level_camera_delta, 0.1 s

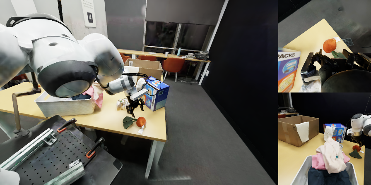R 31 548 587, 37 89 -26, -71 9 -70, 89. Camera 645, 3 52 85, 100 -7 0

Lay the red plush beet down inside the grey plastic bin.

R500506502500498498501
